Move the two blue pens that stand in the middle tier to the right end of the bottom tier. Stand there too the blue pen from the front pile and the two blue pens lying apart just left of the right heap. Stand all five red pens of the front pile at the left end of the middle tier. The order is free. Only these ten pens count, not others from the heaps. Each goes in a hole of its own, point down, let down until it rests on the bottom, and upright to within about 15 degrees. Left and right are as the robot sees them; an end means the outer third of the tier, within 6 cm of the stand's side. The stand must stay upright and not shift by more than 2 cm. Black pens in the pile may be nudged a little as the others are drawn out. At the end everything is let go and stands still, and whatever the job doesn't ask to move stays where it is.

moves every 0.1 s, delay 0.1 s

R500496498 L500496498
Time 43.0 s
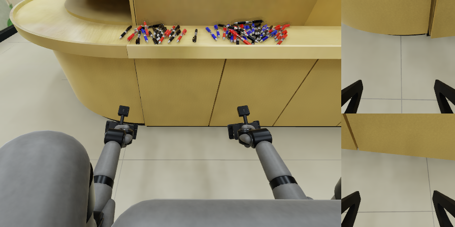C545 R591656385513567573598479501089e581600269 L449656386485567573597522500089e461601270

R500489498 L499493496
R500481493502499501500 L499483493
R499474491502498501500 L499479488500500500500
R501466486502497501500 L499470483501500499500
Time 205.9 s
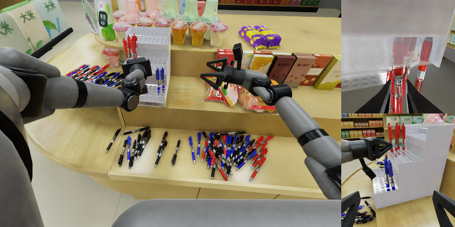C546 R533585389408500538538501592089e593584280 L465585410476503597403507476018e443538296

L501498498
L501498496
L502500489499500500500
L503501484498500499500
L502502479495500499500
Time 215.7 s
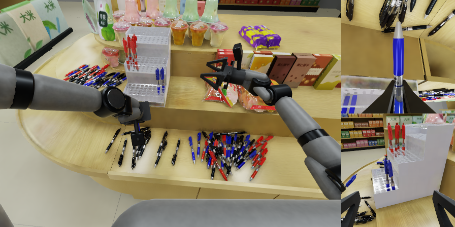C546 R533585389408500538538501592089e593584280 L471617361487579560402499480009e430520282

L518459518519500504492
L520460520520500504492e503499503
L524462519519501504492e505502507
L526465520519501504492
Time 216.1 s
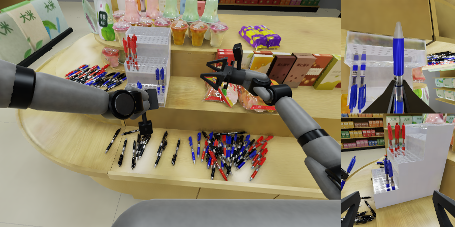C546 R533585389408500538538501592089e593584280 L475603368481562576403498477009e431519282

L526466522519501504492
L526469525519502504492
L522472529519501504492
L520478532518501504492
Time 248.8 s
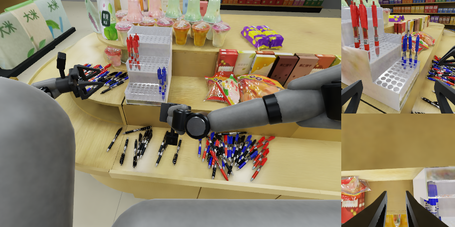C546 R511620366510568573401498516023e580543300 L437590384593500538538500407090e431562289

R525512495483501502500
R524513494483500502500
R524514495482500503500
R525514496482501502500
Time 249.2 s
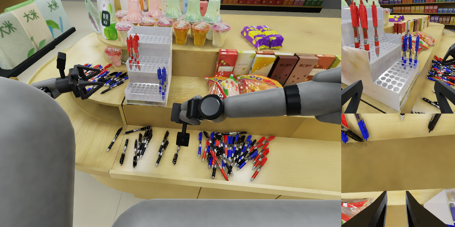C546 R518625362507583555401498516023e586540298 L437590384593500538538500407090e431562289

R526516498483502502500
R524518497482501502500
R522519497482501503500
R521520496482501503500
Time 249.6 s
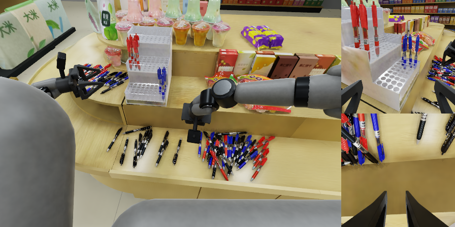C546 R528630361505595532402499518023e588540297 L437590384593500538538500407090e431562289

R517523495481501503500
R514524496481501503500
R508524496483500503500
R505524495485500502500
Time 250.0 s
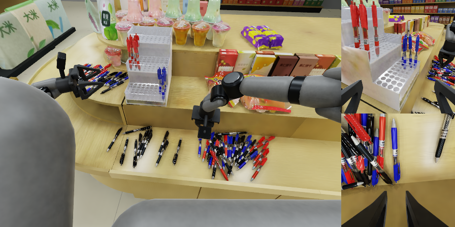C546 R536639360501600506402500520023e585544299 L437590384593500538538500407090e431562289

R500517495491500501500
R498514496494499501500
R499514498495499501500
R501515499496500500500
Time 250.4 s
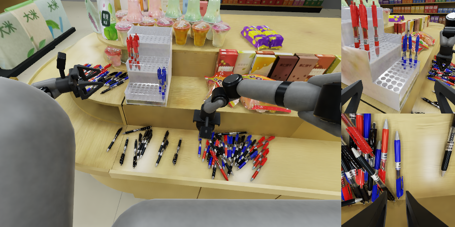C546 R537646359498600493402500521023e578550302 L437590384593500538538500407090e431562289

R501512497497499500500
R498509498
R498507500
R499508500
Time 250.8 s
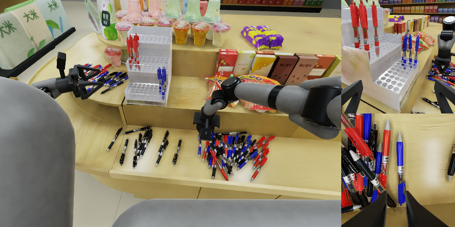C546 R538649359499600490402501521023e575553303 L437590384593500538538500407090e431562289

R500509499
R499509499
R498508499
R499505499
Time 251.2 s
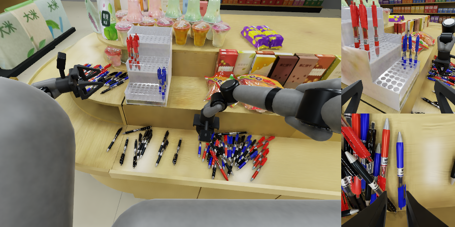C546 R538652359499600490402501521023e574555303 L437590384593500538538500407090e431562289

R499502499
hold
hold
R499506500
R498511500
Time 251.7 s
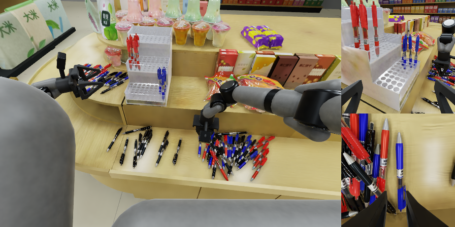C546 R538653359499600490402501521023e573555303 L437590384593500538538500407090e431562289

R496518499500498500500
R495520498
R495518498
R496511498
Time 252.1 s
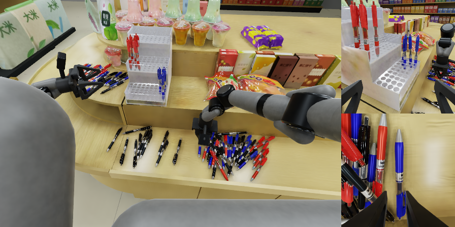C546 R537659359499600491402501519023e569558304 L437590384593500538538500407090e431562289

R497509498500499500500
R498509499
R499510499
R498510498
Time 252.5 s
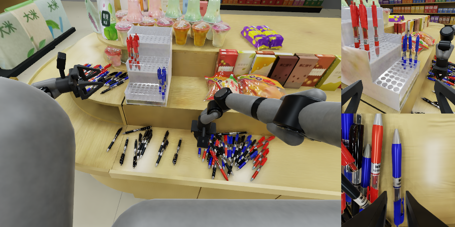C546 R537662359500600492402501519023e566560304 L437590384593500538538500407090e432562289

R498508498
R498508497
R499508498
R499506498499499501477
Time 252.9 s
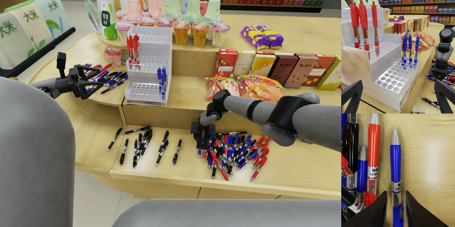C546 R537664359500600492402501518023e564562304 L437590384593500538538500407090e432562289

R498504498499499501477
R498502498500499500491
R499502498500500500491
R500502499499500500491
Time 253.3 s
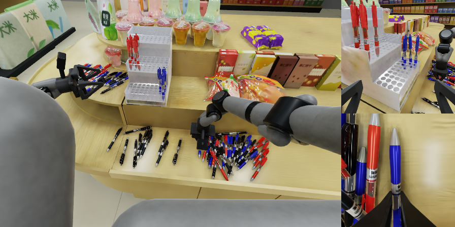C546 R536665359499600491401501517009e563563304 L437590384593500538538500407090e432562289

R502502499
R500502497
R499502499
hold
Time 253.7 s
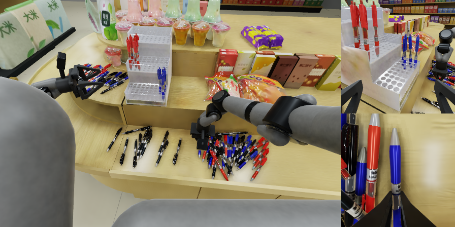C546 R536665359499600491401501517009e562563305 L437590384593500538538500407090e432562289

R500502499
R500502499
hold
R500502499
